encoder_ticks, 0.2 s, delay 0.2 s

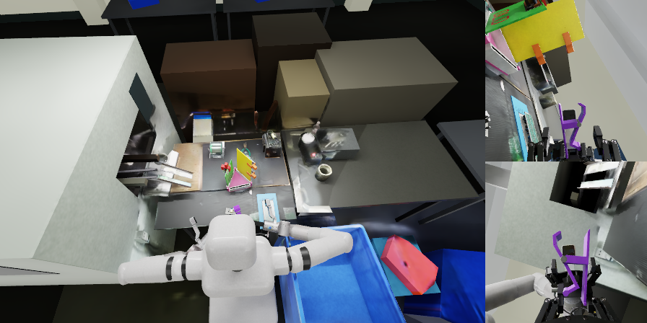R joints 28 58 -87 -103 110 0 50, 257 -21 132, 23 96 16, 30 8 -95, 27. L joints -3 62 74 -117 -110 -33 -39, 273 51 141, 68 -71 17, -33 -9 94, 59. Camera -110 -30 1330, 53 -2 -85, -6 -100 -2
2367,2713,1064,881,3295,2053,2617,27,2015,2759,2895,714,800,1668,1607,59

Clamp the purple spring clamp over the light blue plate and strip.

2231,2780,1018,932,3326,1943,2764,0,2016,2760,2895,713,800,1668,1606,60
